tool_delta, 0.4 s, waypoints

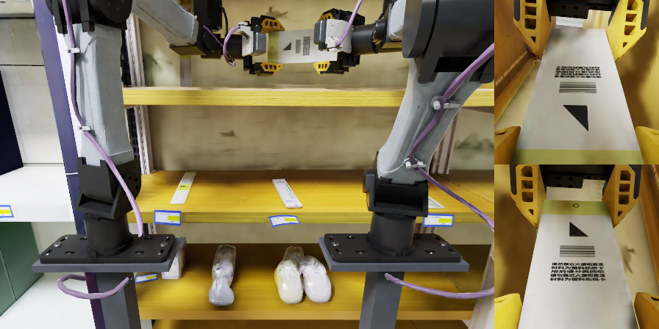R 167 -70 708, -70 2 71, 1 -100 4, 74. L 79 -68 746, 100 2 4, -1 99 -10, 73. Camera 293, 0 29 96, 100 0 0

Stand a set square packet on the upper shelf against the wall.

R500500500500500500519 L497501502500499500494
